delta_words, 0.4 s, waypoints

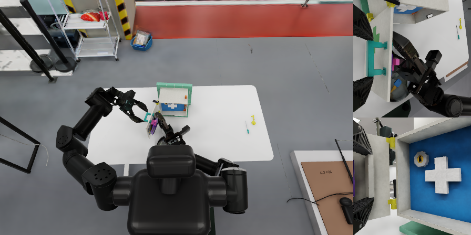R -138 1137 654, -53 0 85, -1 100 0, 70. L -195 1076 605, 67 72 -17, -25 0 -97, 63. Camera 1256, -1 87 49, 100 1 0

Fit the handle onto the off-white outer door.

R left 5 away 2 tipaway 0 close 41 L right 5 up 1 cw 2 tipleft 1 close 41
